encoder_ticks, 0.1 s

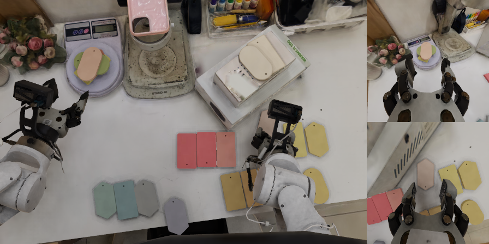R joints -106 -75 73 -127 -93 40 67, 324 -228 42, 56 -18 -81, -30 -95 0, 63. L joints 46 -15 -6 -117 18 25 17, 434 255 142, 87 -32 -37, -34 -94 0, 65. Camera 208 5 903, 18 -1 -98, -5 -100 0
848,1196,2880,604,990,2505,2808,63,2571,1881,1976,722,2250,2334,2240,65

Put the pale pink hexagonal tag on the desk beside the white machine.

903,1214,2948,558,991,2460,2955,63,2571,1881,1976,722,2250,2334,2240,65
